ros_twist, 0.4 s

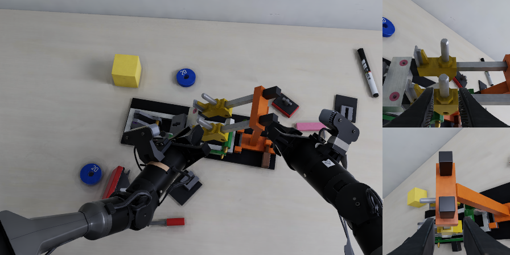R 326 -148 229, 73 45 -51, -6 -71 -71, 27. L 333 19 166, 84 -40 -36, -5 -72 69, 25. Camera -1 -14 951, 40 4 -91, 10 -99 0

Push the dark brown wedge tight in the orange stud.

right_twist: {linear: {x: -0.051, y: -0.015, z: -0.102}, angular: {x: -0.28, y: 0.06, z: 0.01}}
right_gripper: {position: 0.027}
left_twist: {linear: {x: 0.000, y: 0.000, z: 0.000}, angular: {x: 0.00, y: 0.00, z: 0.00}}
left_gripper: {position: 0.026}
